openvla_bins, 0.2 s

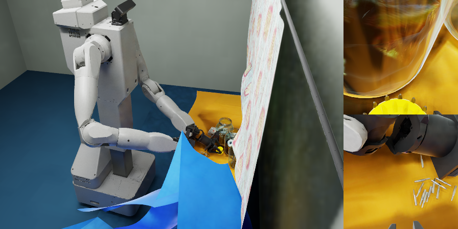R 112 174 1791, 38 6 92, 88 27 -38, 11. L 310 229 1939, 83 55 11, -26 54 -80, 45. Base. Camera 1303, 0 -83 -56

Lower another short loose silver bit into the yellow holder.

128 128 128 128 128 128 29 128 130 126 128 130 129 98 128 128 128
